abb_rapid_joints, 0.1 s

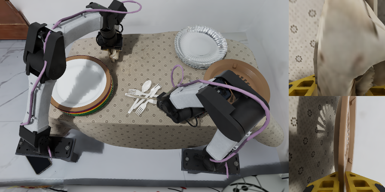R joints 45 99 36 -59 69 33, 220 -308 77, 53 -79 -30, 17 -25 95, 6. L joints -26 132 110 -59 -7 -29, 447 118 46, 20 4 -98, 8 -100 -3, 32. Camera -113 -76 784, 42 4 -91, 9 -100 0
T_ROB_R: MoveAbsJ [45.2,99.3,36.3,-58.8,69.1,33.3], vmax, fine, tool0;
T_ROB_R: g_MoveTo 5.7;
T_ROB_L: MoveAbsJ [-25.5,132.0,110.3,-58.7,-7.0,-29.5], vmax, fine, tool0;
T_ROB_L: g_MoveTo 32.2;

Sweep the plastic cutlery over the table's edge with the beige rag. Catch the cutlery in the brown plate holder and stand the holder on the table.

T_ROB_R: MoveAbsJ [45.2,99.4,36.7,-59.4,69.9,33.4], vmax, fine, tool0;
T_ROB_R: g_MoveTo 0.0;
T_ROB_L: MoveAbsJ [-25.6,130.2,111.4,-59.3,-7.1,-29.6], vmax, fine, tool0;
T_ROB_L: g_MoveTo 0.0;
